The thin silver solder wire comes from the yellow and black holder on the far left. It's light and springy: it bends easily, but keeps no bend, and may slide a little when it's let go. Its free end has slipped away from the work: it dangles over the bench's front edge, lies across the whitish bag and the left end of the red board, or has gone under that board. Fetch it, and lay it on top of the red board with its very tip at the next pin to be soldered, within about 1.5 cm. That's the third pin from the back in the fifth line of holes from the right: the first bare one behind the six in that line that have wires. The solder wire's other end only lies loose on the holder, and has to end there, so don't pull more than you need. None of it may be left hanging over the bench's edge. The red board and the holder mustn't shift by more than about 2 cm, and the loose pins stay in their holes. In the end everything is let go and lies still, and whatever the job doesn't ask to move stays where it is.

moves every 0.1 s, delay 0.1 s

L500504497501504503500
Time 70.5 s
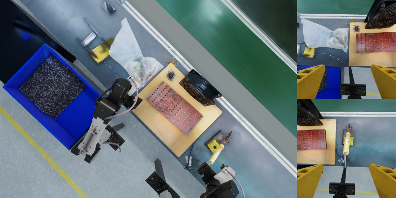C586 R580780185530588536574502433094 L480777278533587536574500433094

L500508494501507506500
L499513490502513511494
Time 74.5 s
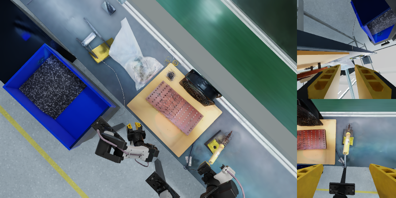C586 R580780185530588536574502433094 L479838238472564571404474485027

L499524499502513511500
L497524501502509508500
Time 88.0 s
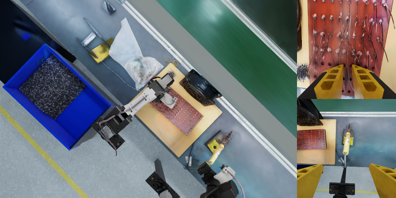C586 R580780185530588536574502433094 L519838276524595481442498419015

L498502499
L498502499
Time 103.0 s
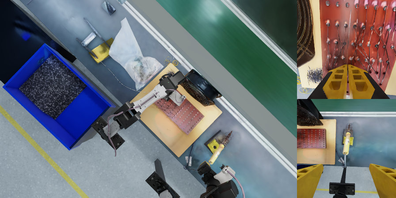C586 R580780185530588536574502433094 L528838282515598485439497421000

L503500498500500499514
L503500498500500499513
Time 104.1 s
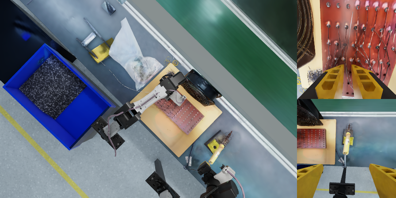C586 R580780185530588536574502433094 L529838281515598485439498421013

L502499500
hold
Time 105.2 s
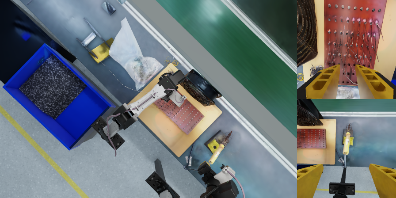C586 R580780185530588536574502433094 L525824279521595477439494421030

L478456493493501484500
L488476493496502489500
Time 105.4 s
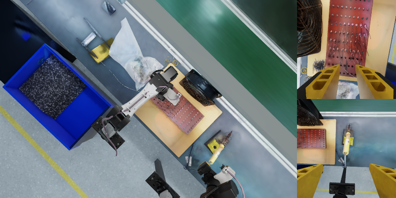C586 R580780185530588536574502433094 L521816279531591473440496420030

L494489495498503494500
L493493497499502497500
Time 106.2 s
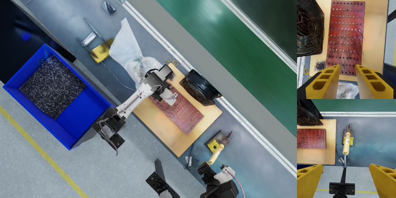C586 R580780185530588536574502433094 L520814277534589470438498422030

hold
hold
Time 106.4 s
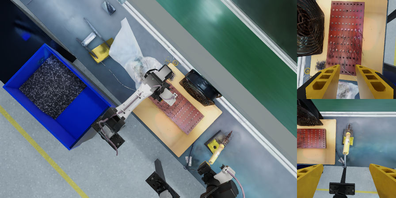C586 R580780185530588536574502433094 L520813277534589470438498422030

hold
hold
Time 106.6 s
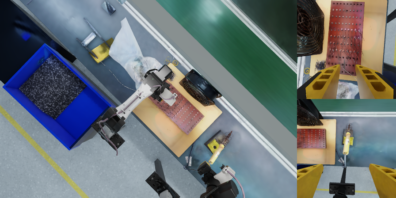C586 R580780185530588536574502433094 L520814277534589470438498422030

hold
hold
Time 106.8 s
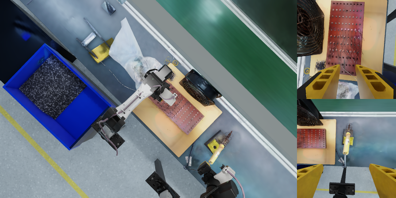C586 R580780185530588536574502433094 L520814277534589470438498422030

hold
hold
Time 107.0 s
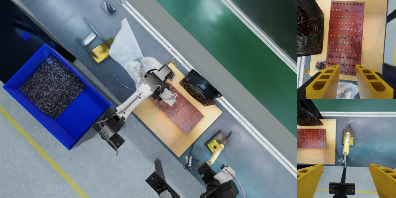C586 R580780185530588536574502433094 L520814277534589470438498422030

hold
hold
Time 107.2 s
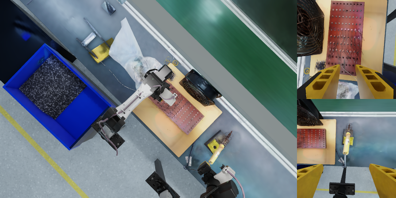C586 R580780185530588536574502433094 L520814277534589470438498422030

hold
hold
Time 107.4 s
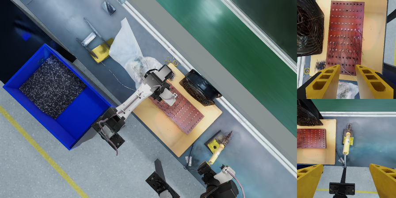C586 R580780185530588536574502433094 L520814277534589470438498422030

done
